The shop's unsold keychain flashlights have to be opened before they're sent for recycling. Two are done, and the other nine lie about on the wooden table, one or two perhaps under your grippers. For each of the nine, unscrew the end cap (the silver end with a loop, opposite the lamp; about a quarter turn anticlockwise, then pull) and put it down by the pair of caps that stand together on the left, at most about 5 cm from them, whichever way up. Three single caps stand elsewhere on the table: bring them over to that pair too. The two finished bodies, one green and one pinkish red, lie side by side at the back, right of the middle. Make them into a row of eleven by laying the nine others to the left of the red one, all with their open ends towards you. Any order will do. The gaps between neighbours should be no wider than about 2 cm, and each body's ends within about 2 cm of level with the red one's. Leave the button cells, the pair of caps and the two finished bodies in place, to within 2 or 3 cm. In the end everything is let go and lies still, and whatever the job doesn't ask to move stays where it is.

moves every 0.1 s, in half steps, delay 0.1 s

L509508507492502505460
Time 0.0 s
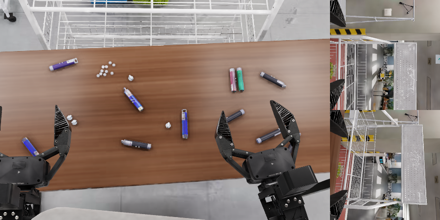C570 R548669322475503597597498525098e576650175 L446664317496498600600502504096e434653168

L515514513485506507460
L528516521483510510460e444508529
L535524529479510512460e436516546
L543528534477512512466
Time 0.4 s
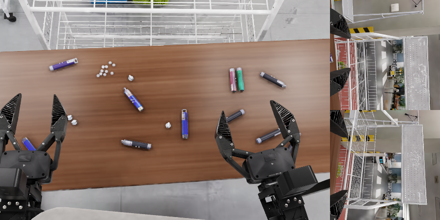C570 R548669322475503597597498525098e576650175 L450670321501511599600509498051e430655173

L543524534479512510476
L541524534479514512488
L539526532479514512500e475524575
L539524534481514512500e475522581
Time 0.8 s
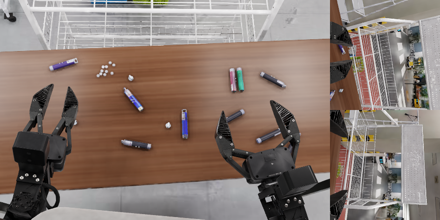C570 R548669322475503597597498525098e576650175 L459678328509531595597517485028e425661187

L539526534481514512500
L541528534479514510500
L541530534479514510500
L542528536479516510500
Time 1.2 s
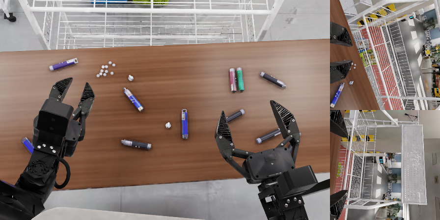C570 R548669322475503597597498525098e576650175 L467685334515547587594521472028e424664205

L541530534479518510500
L540526536481516510500
L539530534479516510500
L539528532479518510500e495482599
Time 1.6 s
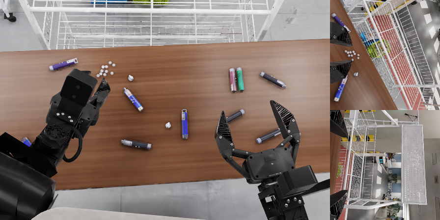C570 R548669322475503597597498525098e576650175 L474692340521560577588522459028e424663222

L535526531481518510500e491474595
L523522528481518510500
L520522522479518508500
L514516521481518510500
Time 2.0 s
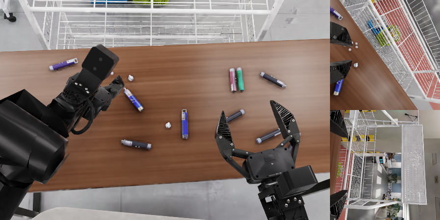C570 R548669322475503597597498525098e576650175 L481697344527573563580519444028e423658240

L514516517481518510500
L511514515481520508500
L509512515481520508500
L503510516481518508500
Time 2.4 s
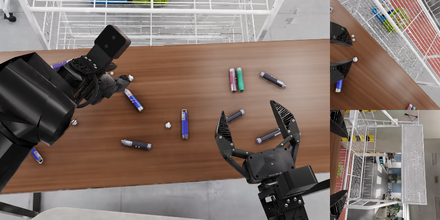C570 R548669322475503597597498525098e576650175 L484701346531583547570514430028e422649255

L507508513482518506500
L499504510490512505500e490454541
L499506508488512505500e492450541
L501508510482518506500
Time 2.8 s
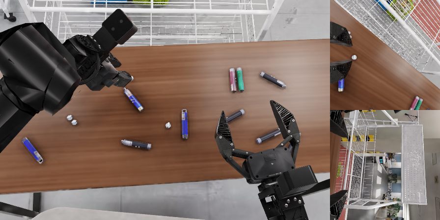C570 R548669322475503597597498525098e576650175 L486702347534588533561506421028e421638265

L503504514484518505500
L505506512486516503500
L503506506492508503500
L495502507
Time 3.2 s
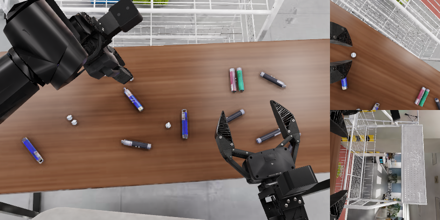C570 R548669322475503597597498525098e576650175 L487703349535591521553499415028e422630272

hold
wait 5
L504504500
L508510499
L510512497
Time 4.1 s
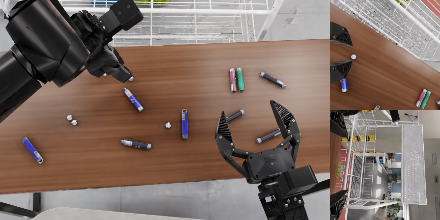C570 R548669322475503597597498525098e576650175 L487704349534592521553500415028e423630273

L508512497
L506512499
L508514499
L508514497
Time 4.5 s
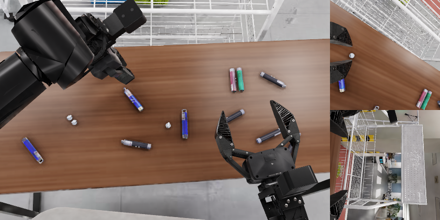C570 R548669322475503597597498525098e576650175 L489706349534592521553500415028e425631273

L508512497
L504514498
L504516498
L504516498
